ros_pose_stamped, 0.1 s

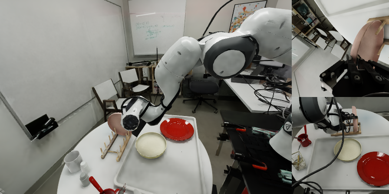R 791 -143 180, 47 -73 -51, 44 69 -58, 13. Camera 424 460 670, 30 -84 -44, -95 -30 -7
pose: {position: {x: 0.7908, y: -0.1427, z: 0.1804}, orientation: {x: 0.114, y: 0.860, z: -0.379, w: 0.321}}
gripper: {position: 0.0128}

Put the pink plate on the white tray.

pose: {position: {x: 0.7920, y: -0.1447, z: 0.1805}, orientation: {x: 0.111, y: 0.860, z: -0.380, w: 0.323}}
gripper: {position: 0.0001}
